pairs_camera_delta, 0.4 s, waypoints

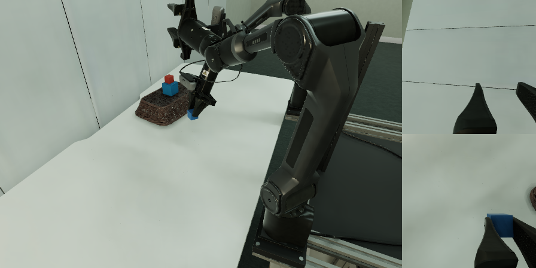R -27 -81 892, -38 86 34, -48 -50 72, 29. L -76 -314 681, -56 -62 55, -10 71 70, 56. Camera 588, 0 -81 -59

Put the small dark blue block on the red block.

R: position x=-85 y=-115 z=+65 rotation rx=+0.0 ry=+20.5 rz=+12.3 grip=-29 | L: position x=+0 y=+0 z=+0 rotation rx=-0.1 ry=-0.1 rz=+0.1 grip=+1
